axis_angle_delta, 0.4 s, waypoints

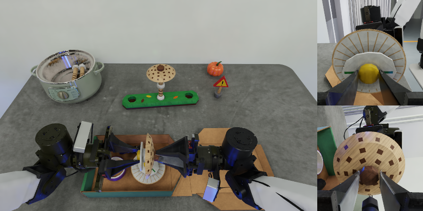R 268 -39 183, 4 100 -3, 14 3 99, 26. L 269 23 181, 1 -100 -4, -100 -1 -1, 27. Camera 73 -34 605, 65 0 -76, 0 -100 0

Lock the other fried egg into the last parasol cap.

right position: 0.0 0.0 0.0; rotation: 0.30 -0.42 0.86 0.2; gripper: 0.0
left position: 0.0 -1.6 0.0; rotation: -0.45 -0.50 -0.74 0.1; gripper: 0.0
